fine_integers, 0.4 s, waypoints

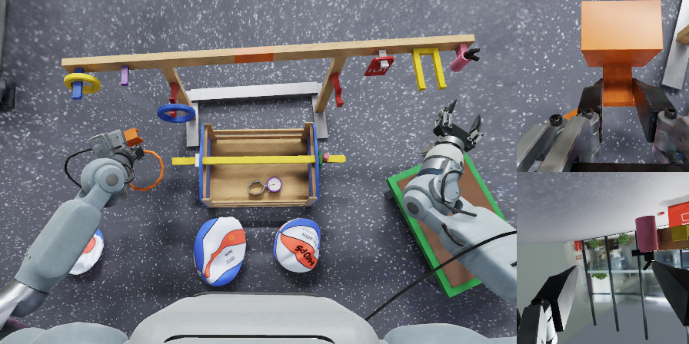R 502 -510 420, 79 -54 -28, 58 81 7, 65. L 473 369 208, 51 10 -85, 35 -93 9, 24. Camera 155 -8 1213, 24 1 -97, 0 -100 -1
50231,-50952,42013,6157,17681,-3611,6461,47272,36906,20766,-29647,-5712,-8454,2377

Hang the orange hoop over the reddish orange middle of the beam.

42117,-50981,36810,6886,16770,-4439,6520,50350,29129,33580,-30780,-4022,-9070,1158
